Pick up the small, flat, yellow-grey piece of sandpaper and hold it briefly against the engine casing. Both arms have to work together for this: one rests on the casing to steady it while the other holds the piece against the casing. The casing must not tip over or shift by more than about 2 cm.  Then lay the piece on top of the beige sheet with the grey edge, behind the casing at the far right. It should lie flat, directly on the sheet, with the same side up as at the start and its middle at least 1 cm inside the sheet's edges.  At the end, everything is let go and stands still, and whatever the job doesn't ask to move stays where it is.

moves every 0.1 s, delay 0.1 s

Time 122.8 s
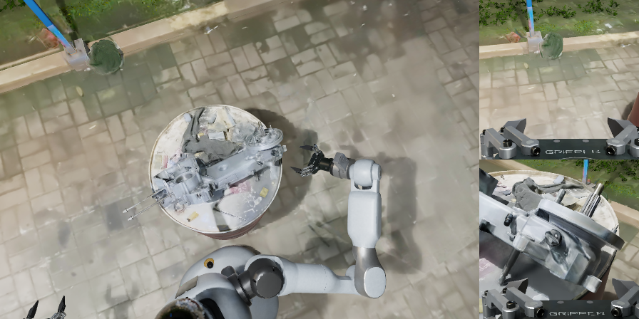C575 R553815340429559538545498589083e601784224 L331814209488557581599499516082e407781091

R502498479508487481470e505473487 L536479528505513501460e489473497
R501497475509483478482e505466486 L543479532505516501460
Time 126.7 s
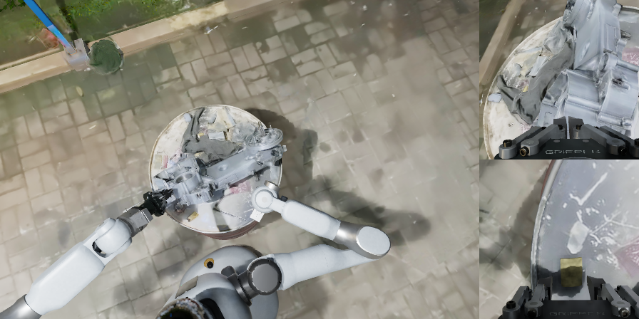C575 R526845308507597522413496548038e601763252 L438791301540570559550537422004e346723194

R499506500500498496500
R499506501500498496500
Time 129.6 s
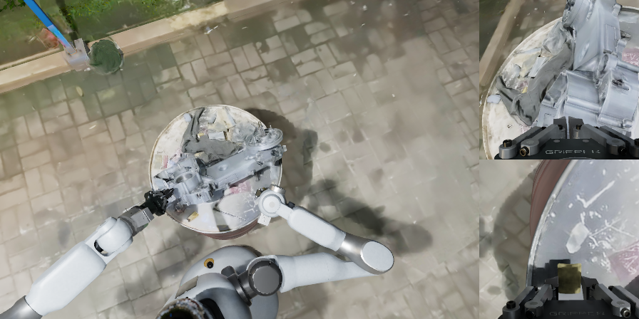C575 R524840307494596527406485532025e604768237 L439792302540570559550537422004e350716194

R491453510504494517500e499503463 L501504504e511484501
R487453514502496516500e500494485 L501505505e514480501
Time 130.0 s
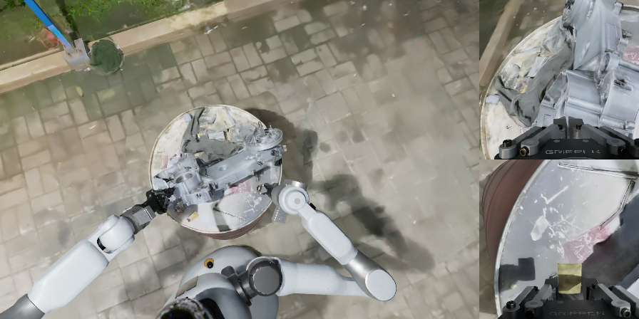C575 R519824309470591527409464522025e604770224 L439794303541570559550537422004e353712195

R479462522494498503500 L500503504
R478467525490499495500e492480585 L500505504e510488502
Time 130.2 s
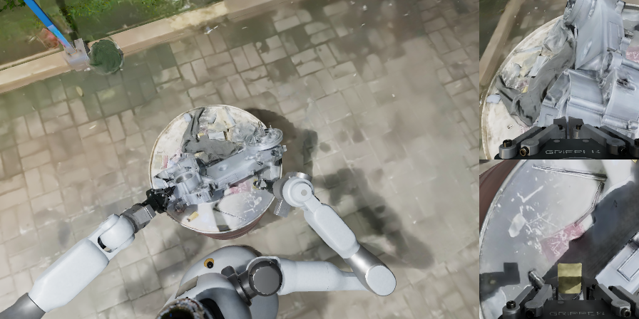C575 R514814312462590522413457523025e604768233 L439795304540570559550537422004e354711196

R478483524491498492500e486483582 L500504504e512485501
R483497522493499492500 L498502504
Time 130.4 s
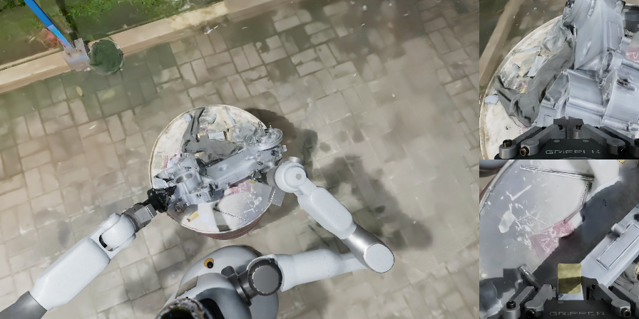C575 R510808317466593515410463525025e602764249 L440796305541570559550537422004e355710197

R489505514496500496500 L498500503
R494509508 L499500502
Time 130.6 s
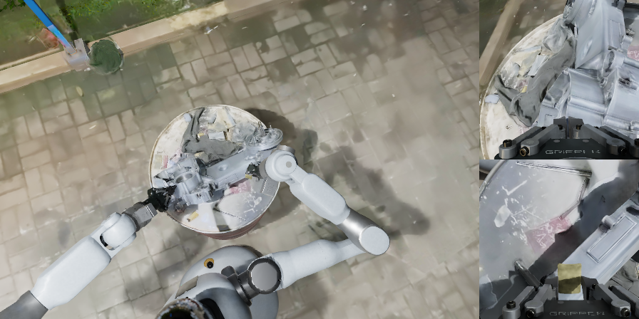C575 R507808321470595511409468525025e599761259 L440796306540570559550537422004e356709197

R499506503
R500502501 Le505493498
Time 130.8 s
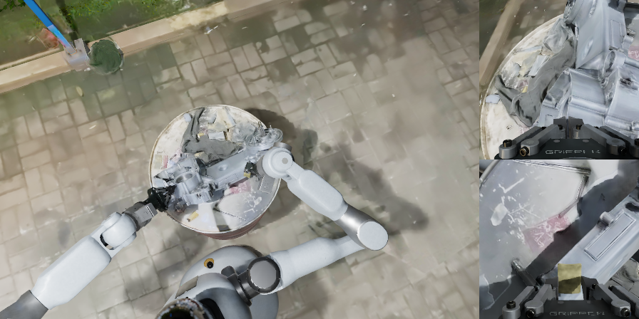C575 R506810322471595511409469526025e598761261 L440796306540570559550537422004e356709198

Le505493498
L498499501
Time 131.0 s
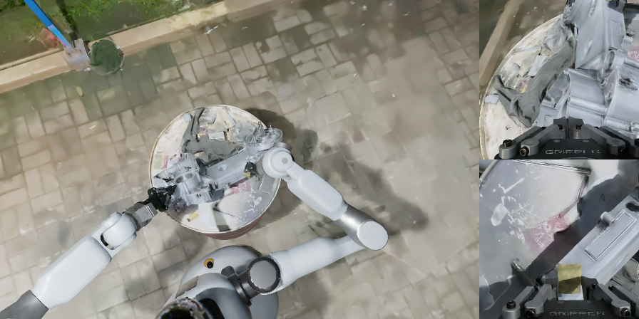C575 R506810322471595511409469526025e598761261 L440797306540570559550537422004e357708198

hold
hold
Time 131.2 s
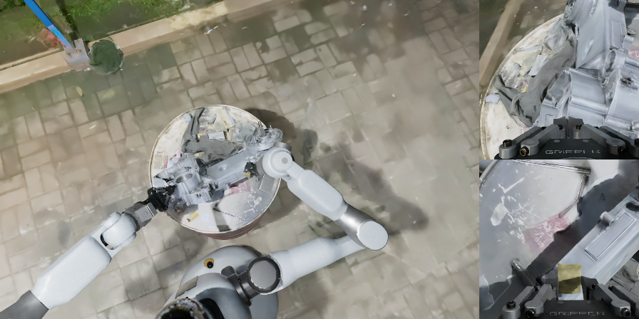C575 R506810322471595511409469526025e598761261 L440797306540570559550537422004e357708197

hold
hold
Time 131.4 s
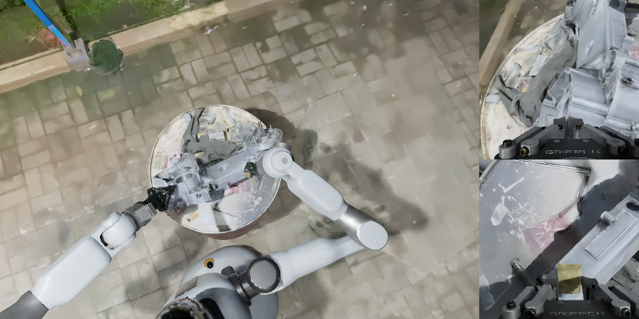C575 R506810322471595511409469526025e598761261 L440796306540570559550537422004e357707197

hold
hold
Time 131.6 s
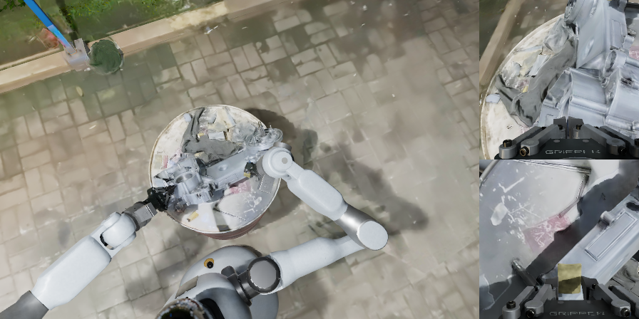C575 R506810322471595511409469526025e598761262 L439796306540570559550537422004e357707197

L500501500
L500502500501500499500
L500503499
L500504498
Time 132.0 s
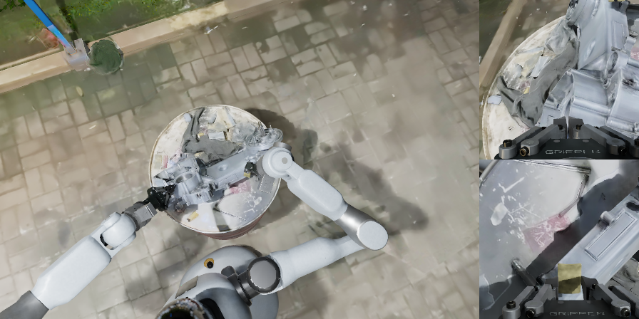C575 R506810322471595511409469526025e598761262 L439797306541569560551538423004e357707197

L500503499
L500503499e504496500
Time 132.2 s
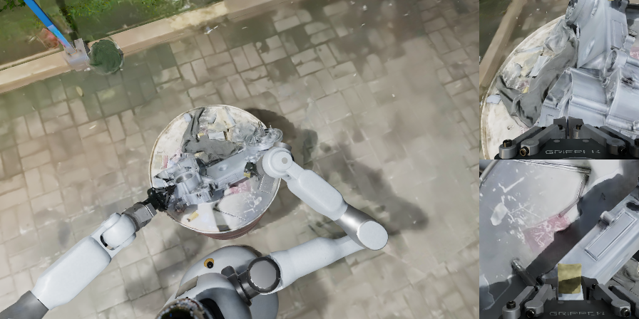C575 R506810322471595511409469526025e598761262 L439797306541569560551538423004e357708197

L500504499e504495500
L500504498
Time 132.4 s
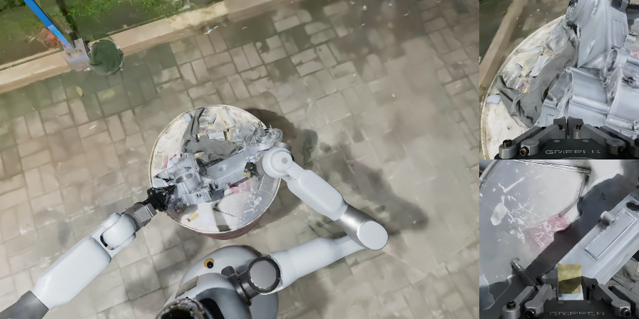C575 R506810322471595511409469526025e598761262 L439797306541568560551538423004e357707197

L500504498
L501505498
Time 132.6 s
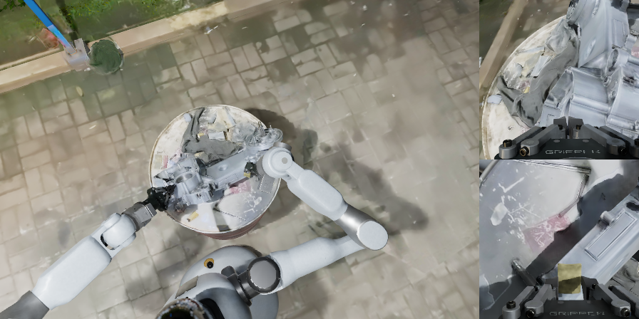C575 R506810322471595511409469526025e598761262 L439798307541568561551538423004e358707198

L501506498
L501506497
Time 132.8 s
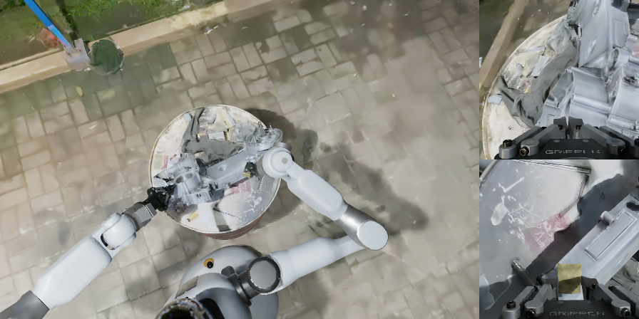C575 R506810322471595511409469526025e598761262 L439798307541568561551538423004e358707198

L501506496
L500500500500500500500
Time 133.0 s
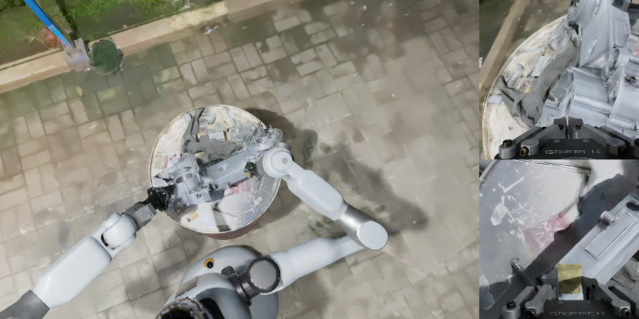C575 R506810322471595511409469526025e598761262 L439798307541568561551538423003e358707198

hold
hold
hold
L500502499
L500502499
L500502500
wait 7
R500502500
R500504500
